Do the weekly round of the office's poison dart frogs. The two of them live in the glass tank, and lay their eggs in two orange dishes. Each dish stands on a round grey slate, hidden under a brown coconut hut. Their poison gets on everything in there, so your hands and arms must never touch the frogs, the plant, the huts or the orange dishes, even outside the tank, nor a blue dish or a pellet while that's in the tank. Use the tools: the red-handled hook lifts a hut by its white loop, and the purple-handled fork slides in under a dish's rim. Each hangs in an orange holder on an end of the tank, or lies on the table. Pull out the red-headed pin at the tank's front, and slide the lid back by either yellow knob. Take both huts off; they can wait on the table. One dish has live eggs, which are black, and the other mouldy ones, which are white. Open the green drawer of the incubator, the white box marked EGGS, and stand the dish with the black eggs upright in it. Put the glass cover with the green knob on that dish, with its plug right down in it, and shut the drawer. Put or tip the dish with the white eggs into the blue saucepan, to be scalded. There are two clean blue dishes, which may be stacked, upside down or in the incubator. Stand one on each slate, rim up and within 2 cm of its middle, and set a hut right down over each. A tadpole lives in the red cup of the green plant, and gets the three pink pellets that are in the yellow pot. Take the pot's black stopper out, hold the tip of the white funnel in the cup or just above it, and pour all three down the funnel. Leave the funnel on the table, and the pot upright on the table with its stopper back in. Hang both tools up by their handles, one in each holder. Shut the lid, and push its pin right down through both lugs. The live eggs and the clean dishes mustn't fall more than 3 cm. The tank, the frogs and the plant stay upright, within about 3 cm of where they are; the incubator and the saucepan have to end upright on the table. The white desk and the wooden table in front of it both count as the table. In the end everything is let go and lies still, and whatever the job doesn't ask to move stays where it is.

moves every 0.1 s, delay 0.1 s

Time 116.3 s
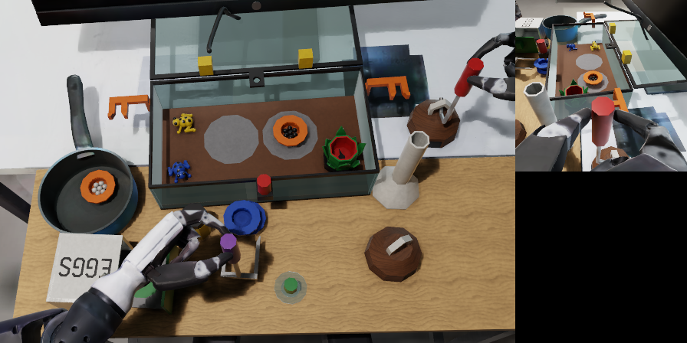C567 R571668357411543512511497599020e613638266 L487675298599513501498502600018e389662251

L500508500
L501508499e501495506
L501506498e501494506
L502503499
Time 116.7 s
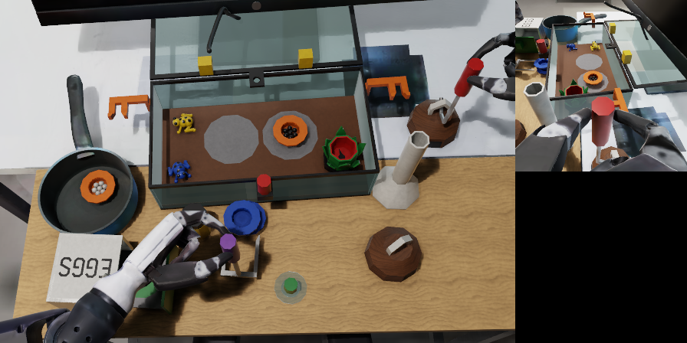C567 R571668357411543512511497599020e613638266 L487677298599513502498502600018e389662251

hold
hold
hold
hold
L500499502
